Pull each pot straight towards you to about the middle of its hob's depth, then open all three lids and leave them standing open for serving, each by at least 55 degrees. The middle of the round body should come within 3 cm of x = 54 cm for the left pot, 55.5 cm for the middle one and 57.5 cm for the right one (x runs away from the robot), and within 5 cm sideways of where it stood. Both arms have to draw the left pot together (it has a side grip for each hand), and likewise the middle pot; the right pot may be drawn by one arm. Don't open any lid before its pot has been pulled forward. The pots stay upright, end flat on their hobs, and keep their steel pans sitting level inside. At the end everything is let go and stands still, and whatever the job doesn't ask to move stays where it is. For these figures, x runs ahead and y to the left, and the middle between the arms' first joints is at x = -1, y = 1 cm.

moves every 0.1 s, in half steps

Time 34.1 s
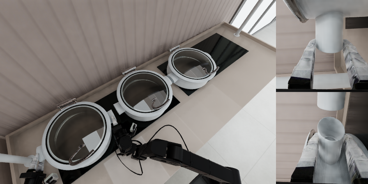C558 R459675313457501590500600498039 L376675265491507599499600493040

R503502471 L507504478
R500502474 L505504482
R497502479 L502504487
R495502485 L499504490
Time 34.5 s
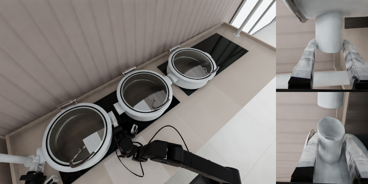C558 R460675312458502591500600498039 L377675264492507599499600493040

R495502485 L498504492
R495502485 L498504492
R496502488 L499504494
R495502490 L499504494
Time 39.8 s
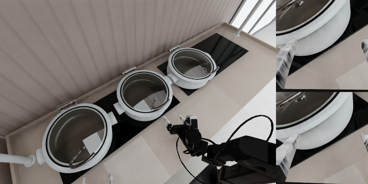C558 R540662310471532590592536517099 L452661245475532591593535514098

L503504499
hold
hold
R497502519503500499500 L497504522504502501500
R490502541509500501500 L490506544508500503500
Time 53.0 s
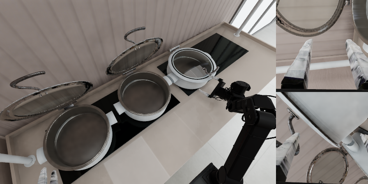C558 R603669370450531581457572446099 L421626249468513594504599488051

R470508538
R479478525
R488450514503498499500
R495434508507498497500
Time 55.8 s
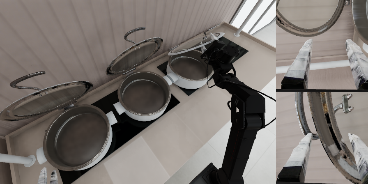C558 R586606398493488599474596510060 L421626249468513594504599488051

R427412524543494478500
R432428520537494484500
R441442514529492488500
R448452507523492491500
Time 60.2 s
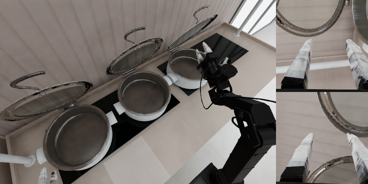C558 R572605376481476595496597524055 L421626249468513594504599488051

R518540509488506497500
R516542513488506497500
R517540514489506498500
R517540514489506498500
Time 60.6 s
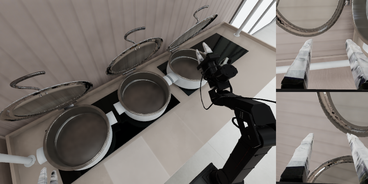C558 R573605376482476595496597523055 L421626249468513594504599488051

R517542514488506497500
R513528509491504499500
R508518505
R504512505
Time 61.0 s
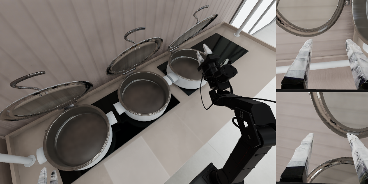C558 R574608377483479596497598521055 L421626249468513594504599488051

R501508503
R502504501
hold
hold
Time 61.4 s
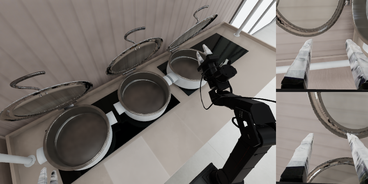C558 R575609377484480597497598520055 L421626249468513594504599488051

hold
hold
hold
hold
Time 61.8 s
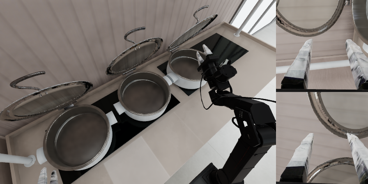C558 R575609377484480597497598520055 L421626249468513594504599488051

hold
hold
hold
hold
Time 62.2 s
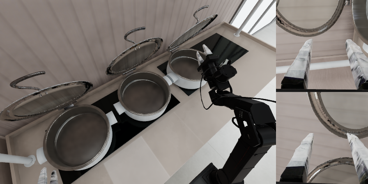C558 R575609377484480597497598520055 L421626249468513594504599488051

hold
hold
hold
hold
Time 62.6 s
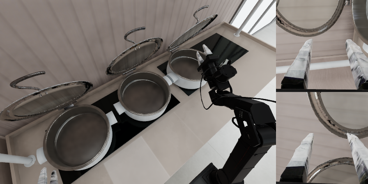C558 R575609377484480597497598520055 L421626249468513594504599488051

done
